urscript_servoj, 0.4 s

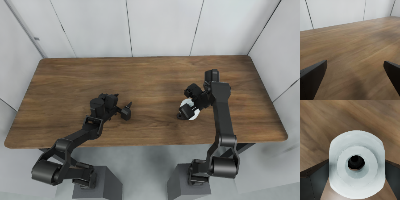R joints -8 80 76 -72 -17 -41, 283 -239 98, 28 25 -93, 59 -81 -4, 68. L joints -16 79 28 34 19 5, 363 89 56, 78 -56 -28, -58 -82 0, 86. Camera -135 -30 819, 54 -2 -84, -3 -100 0
servoj([-0.1338, 1.3904, 1.3341, -1.2566, -0.2899, -0.7188]) # right
rq_move(55) # right
servoj([-0.2776, 1.3868, 0.4932, 0.5957, 0.3265, 0.0918]) # left
rq_move(0) # left

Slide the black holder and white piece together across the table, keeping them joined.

servoj([-0.4016, 1.3609, 1.3213, -1.3553, -0.3373, -1.0014]) # right
rq_move(174) # right
servoj([-0.2787, 1.3855, 0.4931, 0.6024, 0.3331, 0.0909]) # left
rq_move(1) # left
